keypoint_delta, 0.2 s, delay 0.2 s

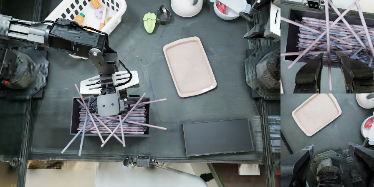R 273 560 302, -34 94 10, 28 0 96, 62. L -86 656 107, 8 89 -46, -98 0 -18, 22. Camera 838, -3 98 21, 100 3 0

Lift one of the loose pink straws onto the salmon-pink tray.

R500500500500500500500500500 L499514499504500500495499498
